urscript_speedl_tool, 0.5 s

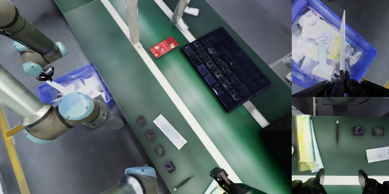R 252 540 -160, 0 100 0, -54 0 84, 66. L -675 924 380, -12 97 -23, -45 -26 -85, 2. Camera 765, 0 96 27, 100 0 0

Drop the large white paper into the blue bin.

speedl(in_tool([0.000, 0.000, 0.000, 0.00, 0.00, 0.00]), a=5) # right
rq_move(62) # right
speedl(in_tool([0.001, -0.001, -0.001, -0.01, 0.00, 0.00]), a=5) # left
rq_move(132) # left
